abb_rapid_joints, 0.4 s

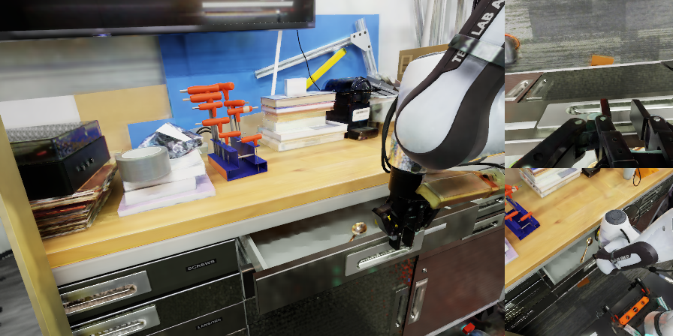R joints -12 -2 12 -157 -1 158 5, 410 4 263, 4 -2 -100, 6 100 -1, 27. Camera 89 381 598, 91 -23 -35, -27 -96 -8
MoveAbsJ [-11.6,-2.2,12.4,-156.8,-1.2,158.2,4.8], vmax, fine, tool0;
g_MoveTo 27.1;

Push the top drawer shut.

MoveAbsJ [-1.2,11.7,0.7,-151.7,-13.1,187.1,9.5], vmax, fine, tool0;
g_MoveTo 26.8;
